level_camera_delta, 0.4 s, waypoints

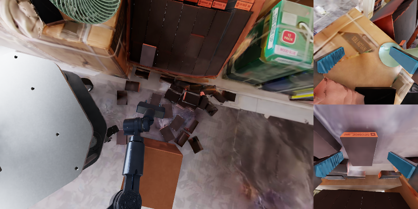R 4 816 76, 10 91 40, -97 0 25, 92. L -291 304 532, 51 81 28, 51 -2 -86, 92. Camera 866, 4 100 8, 100 -4 0

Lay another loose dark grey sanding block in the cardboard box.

R502502499501501499501 L500500500500500500499
